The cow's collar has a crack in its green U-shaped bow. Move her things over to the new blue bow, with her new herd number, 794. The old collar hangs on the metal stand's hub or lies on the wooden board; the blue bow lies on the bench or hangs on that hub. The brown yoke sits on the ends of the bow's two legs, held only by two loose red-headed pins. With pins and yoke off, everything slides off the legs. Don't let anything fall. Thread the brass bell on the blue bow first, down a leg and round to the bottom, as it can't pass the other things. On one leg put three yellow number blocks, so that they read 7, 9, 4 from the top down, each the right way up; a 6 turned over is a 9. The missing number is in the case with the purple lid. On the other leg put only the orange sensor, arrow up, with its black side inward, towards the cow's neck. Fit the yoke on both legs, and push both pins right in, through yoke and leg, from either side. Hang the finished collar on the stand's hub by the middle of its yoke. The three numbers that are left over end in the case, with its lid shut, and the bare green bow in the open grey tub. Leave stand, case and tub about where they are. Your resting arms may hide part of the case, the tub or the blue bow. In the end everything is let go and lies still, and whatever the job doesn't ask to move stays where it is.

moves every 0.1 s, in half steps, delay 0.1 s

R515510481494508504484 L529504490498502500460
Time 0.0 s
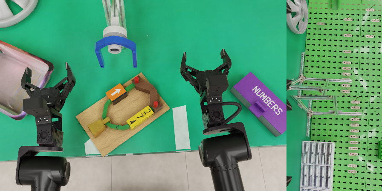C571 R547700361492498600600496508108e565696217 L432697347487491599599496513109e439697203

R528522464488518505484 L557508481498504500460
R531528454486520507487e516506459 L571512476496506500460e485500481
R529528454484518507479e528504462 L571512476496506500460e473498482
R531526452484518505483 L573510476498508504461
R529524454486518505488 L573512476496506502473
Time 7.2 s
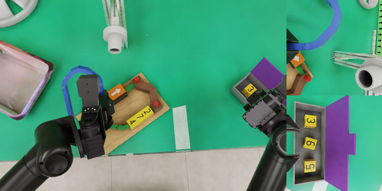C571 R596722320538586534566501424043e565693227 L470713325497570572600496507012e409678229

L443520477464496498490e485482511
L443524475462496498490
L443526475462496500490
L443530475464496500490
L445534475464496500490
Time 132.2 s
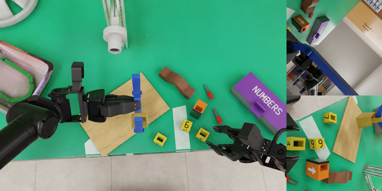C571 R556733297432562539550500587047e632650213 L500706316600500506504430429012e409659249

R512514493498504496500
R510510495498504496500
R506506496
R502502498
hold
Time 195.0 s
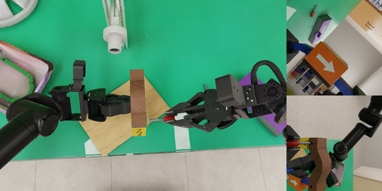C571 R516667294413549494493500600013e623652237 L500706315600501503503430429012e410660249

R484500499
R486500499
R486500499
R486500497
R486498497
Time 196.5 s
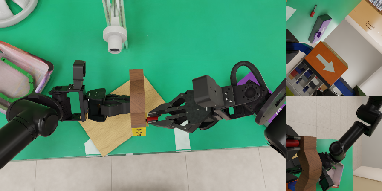C571 R506668294413550494494501600013e617655242 L500706315600501503503430429012e410660249

hold
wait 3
R498498498500500500515
R498498498500500500515
R500500500500500500513
R502502502500500500505
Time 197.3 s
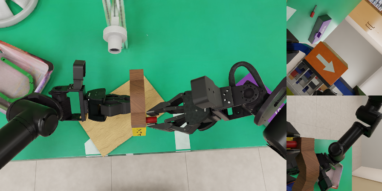C571 R505667293413549494493500600024e617655243 L500706315600501503503430429012e410660249

hold
R502502502
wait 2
R530510506500504500500
R558516509500508498500
R571520514498510498500
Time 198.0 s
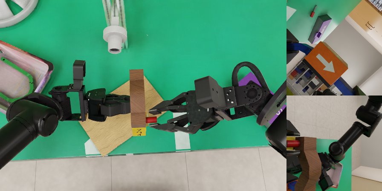C571 R509668294413549495495500600027e618655241 L500706315600501503503430429012e410660249

R559534517498518498500
R549552525498526496500
R537550516496522498500
R535550516496522498500
R539556522496526498500
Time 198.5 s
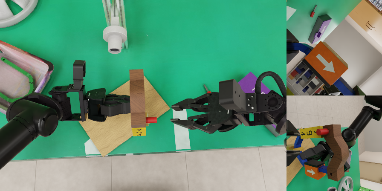C571 R521677300415551510512500599027e626652230 L500706315600501503503430429012e410660249

R535550518496522498500
R535550518496524498500
R539554522498528498500
R535550518496522498500
R535552516496522498500
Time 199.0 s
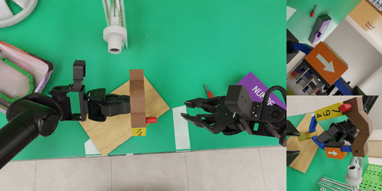C571 R530690306420553528534501594027e629652223 L500706315600501503503430429012e410660249

R539552524498526498500
R535550516496522498500
R535550518496524498500
R537554524498528498500
R531548518496522498500
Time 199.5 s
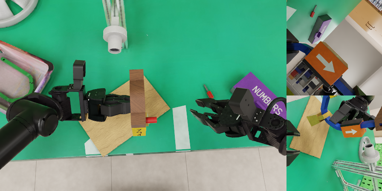C571 R539702312429555544554501584027e629654219 L500706315600501503503430429012e410660249

R529548516496522498500
R537552524498526498500e487532483
R529548518498522500500e485532483
R531550518498524500500
R535552524498526498500
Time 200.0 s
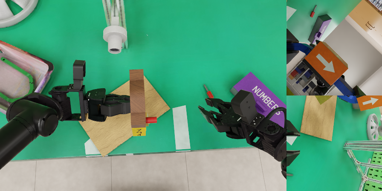C571 R548714317441557557570501571027e627660215 L500706315600501503503430429012e410660249

R531548520496522500500
R529548520498524500500
R533548522498526498500
R527546518498522500500
R514526509498512500500
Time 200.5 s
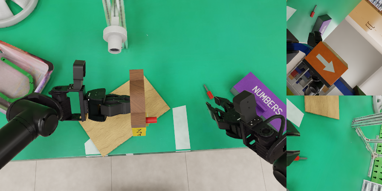C571 R557726323456559568584500554027e623666214 L500706315600501503503430429012e410660249

R512524507498510500500
R513522511500512500500
R513522511500512500500
R510520507500508500500
R508516506500506500500
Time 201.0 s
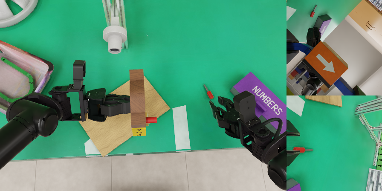C571 R561732326463560571589500546027e620670213 L500706315600501503503430429012e410660249

R508514504498506500500
R508512504498506500500
R508510506500506500500
R506510506500506500500
R502506504
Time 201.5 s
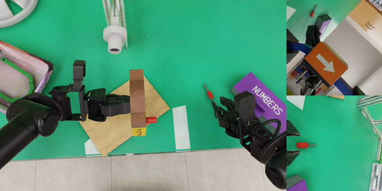C571 R563735327468561572591500541027e618672213 L500706315600501503503430429012e410660249

hold
hold
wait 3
R493516524
R483534547500502500500
R477534551
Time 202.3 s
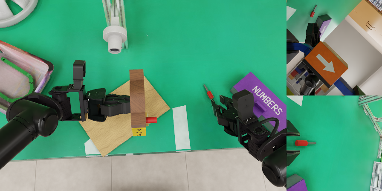C571 R563738330469561573592499540027e616674215 L500706315600501503503430429012e410660249

R482520537
R488512527
R493506516502500502472
R496500506502500502472
R500500500500500500482
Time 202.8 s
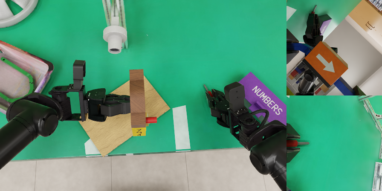C571 R560743337469561573592500539016e610678221 L500706315600501503503430429012e410660249

R500500500500500500488
R500500500500500500488
R500500500500500500488
R494454498500496500490
R488408495500490502490
R478390497504476502490
R470406492506466502490
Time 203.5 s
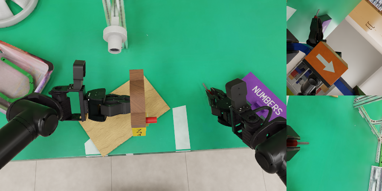C571 R557733335464561571589501545013e613675221 L500706315600501503503430429012e410660249

R465420488504462502490
R465426488504462502490
R465426490504464502490
R463426490504464502490
R463424490506462502490
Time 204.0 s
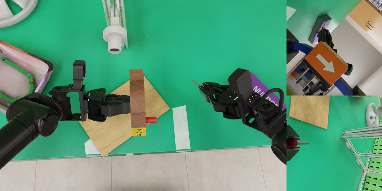C571 R547714331440558556570503572013e620665226 L500706315600501503503430429012e410660249

R463424490506462502490
R463424490504462502490
R463424490504462502490
R464424492506464502490
R462424492506464504490
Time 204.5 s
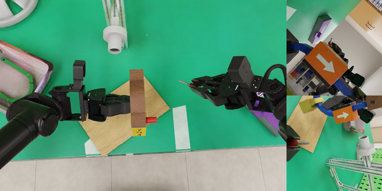C571 R536697327423555532540503591013e620659234 L500706315600501503503430429012e410660249

R459424490506462504490
R458424492504462504490
R456422492504462504490
R456420492506464504490
R440420493506472504490
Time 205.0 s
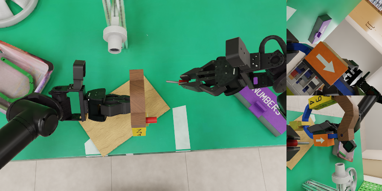C571 R526679322414551505507502600013e616655244 L500706315600501503503430429012e410660249

R424422494504478502490
R448450495502486502490
R480476501
hold
hold
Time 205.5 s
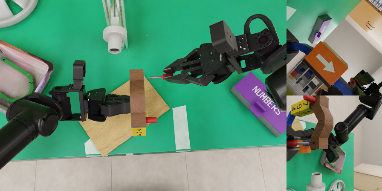C571 R516668321413550495494500600013e610652253 L500706315600501503503430429012e410660249

hold
R494500498500502498490
R488500497
R484498495
R484498497
R486498497
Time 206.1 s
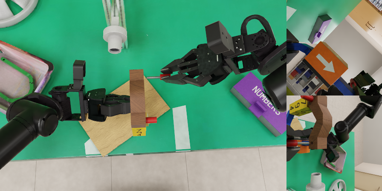C571 R514668321414551495495500600013e609652253 L500706315600501503503430429012e410660249

R486498497
R486498499
R486498499
R486498499
R486500499
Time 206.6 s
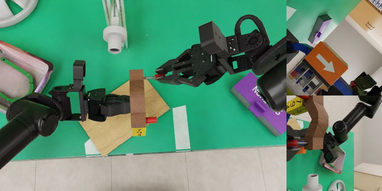C571 R511667321414550495495500600013e607653254 L500706315600501503503430429012e410660249

R482500499
R480500499
R480498497
R488498497
R490498499
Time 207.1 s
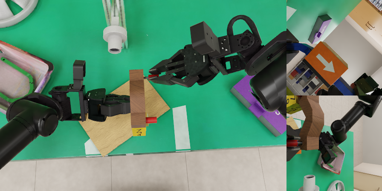C571 R507668321414550495495500600013e605653256 L500706315600501503503430429012e410660249

R486500499
R484500499
R486500499
R492498500
hold
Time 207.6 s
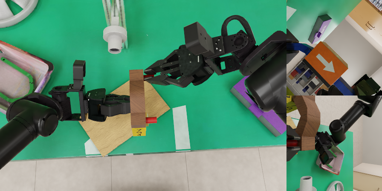C571 R504668320414550495495500600013e604653257 L500706315600501503503430429012e410660249

hold
hold
R498500500500500500515
R498500500500500500515
R498500500500500500513
R500500500500500498505
